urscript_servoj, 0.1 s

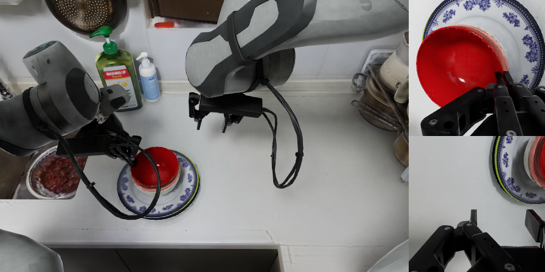R joints 22 -2 13 -142 17 145 22, 397 -4 171, 0 20 -98, 0 98 20, 60. L joints -13 -10 3 -163 -35 148 31, 337 201 103, -6 -30 -95, 17 94 -31, 4. Camera -104 1 722, 65 2 -76, 1 -100 -2
servoj([0.3897, -0.0285, 0.2241, -2.4767, 0.2955, 2.5378, 0.3921]) # right
rq_move(81) # right
servoj([-0.2333, -0.1689, 0.0506, -2.8472, -0.6116, 2.5866, 0.5471]) # left
rq_move(242) # left

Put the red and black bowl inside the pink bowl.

rq_move(80) # right
servoj([-0.2337, -0.1714, 0.0511, -2.8465, -0.6097, 2.5862, 0.5454]) # left
rq_move(196) # left
